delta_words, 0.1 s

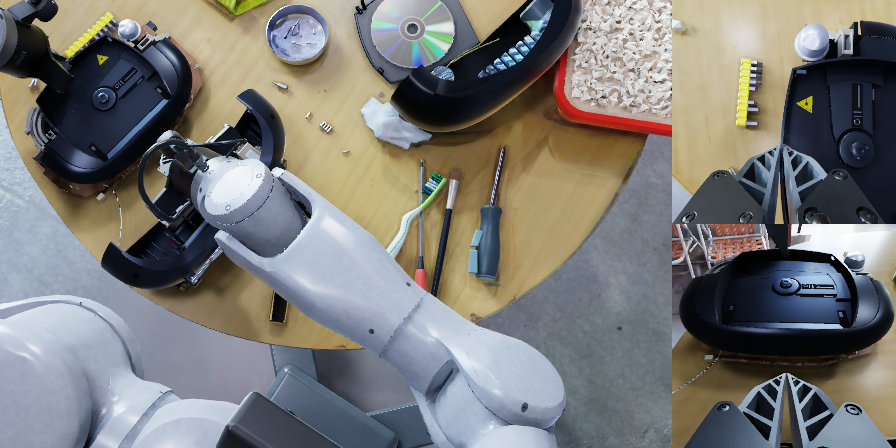R -218 1009 317, -54 69 49, 67 0 74, 0. L -363 1003 433, 21 96 20, 77 -4 -63, 3. Camera 1080, 0 98 22, 100 0 0

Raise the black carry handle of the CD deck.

R left 5 down 9 away 4 L right 2 up 1 away 1 tipaway 0 close 3
